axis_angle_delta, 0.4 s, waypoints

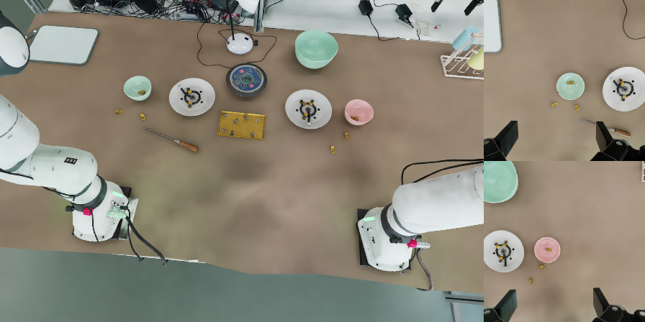R 521 -539 510, -2 0 -100, -3 -100 0, 88. L 570 538 473, -5 0 -100, 2 -100 0, 88. Camera -230 -12 1044, 40 3 -92, 9 -100 1

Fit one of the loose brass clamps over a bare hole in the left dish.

left position: -7.3 -10.0 -13.0; rotation: 0.02 -0.96 0.27 2.0
